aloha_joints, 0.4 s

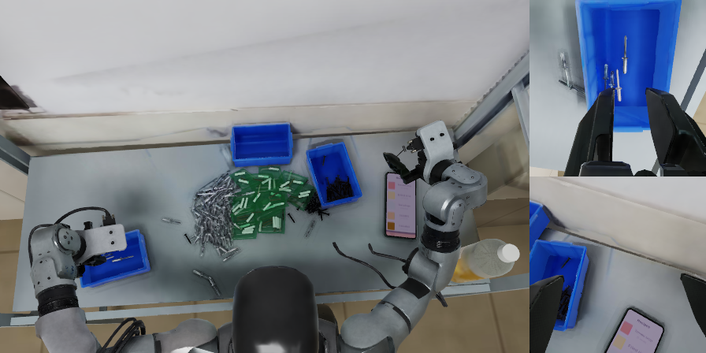R joints -67 -58 -8 11 -14 76 85, 374 -268 197, 71 32 -63, 39 -92 -3, 82. L joints -50 120 -54 11 -35 -8 -80, 184 356 106, 3 -14 -99, -97 -24 1, 22. Camera 51 25 989, 32 -1 -95, -2 -100 0
[-0.868, 2.092, -0.938, 0.191, -0.605, -0.139, -1.403, 0.27, -1.165, -1.008, -0.133, 0.193, -0.238, 1.334, 1.476, 1.00]

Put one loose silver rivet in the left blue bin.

[-0.868, 2.089, -0.943, 0.212, -0.614, -0.145, -1.413, 0.28, -1.165, -1.008, -0.133, 0.193, -0.238, 1.334, 1.476, 1.00]
